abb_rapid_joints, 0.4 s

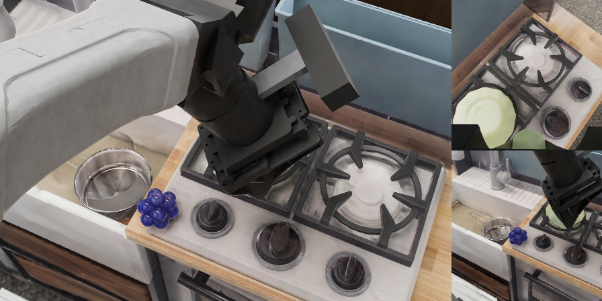R joints -2 88 59 -40 23 43, 309 -53 73, 31 -41 -86, -76 -64 3, 36. Camera 13 -162 606, 49 23 -84, 42 -91 0
MoveAbsJ [-2.4,88.2,59.3,-40.4,23.3,42.6], vmax, fine, tool0;
g_MoveTo 36.0;

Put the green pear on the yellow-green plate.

MoveAbsJ [-2.7,87.6,59.6,-29.8,13.3,20.1], vmax, fine, tool0;
g_MoveTo 30.7;
